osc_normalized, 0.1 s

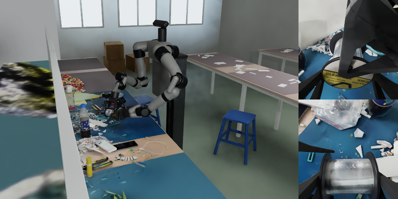R 452 75 142, 40 33 -86, 57 -82 -5, 64. L 432 104 128, 56 -79 -27, -82 -58 -1, 66. Base. Camera 907 1719 842, -39 -86 -34, -91 41 0

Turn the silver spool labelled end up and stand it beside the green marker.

[0.000, -0.002, -0.018, 0.104, 0.071, 0.003, -0.30, 0.002, 0.007, -0.012, 0.004, 0.003, 0.000, -0.38, 0.000, 0.000, 0.000]
